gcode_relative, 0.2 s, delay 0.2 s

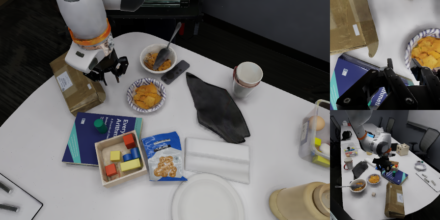R 519 -24 150, -7 -4 -100, -31 95 -1, 36. Camera 922 167 732, -45 -2 -89, -2 100 -1

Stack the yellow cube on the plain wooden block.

G91 G1 X28.5 Y2.3 Z3.6 A0.3 B-1.0 C0.3 S37.2
